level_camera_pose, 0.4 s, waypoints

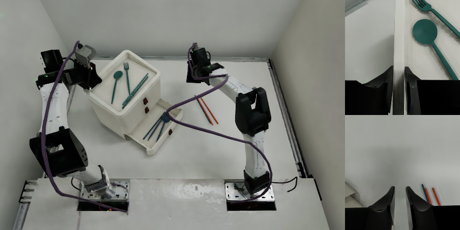R 103 835 692, -18 72 67, 98 18 7, 15. L -295 697 575, 48 51 71, 83 -1 -56, 16. Camera 964, 2 87 50, 100 -2 0
R526709423482572567598518507015 L426674394548551571583499444016

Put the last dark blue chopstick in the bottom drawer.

R535736420481587546592500538015 L426674394548551571583499444000
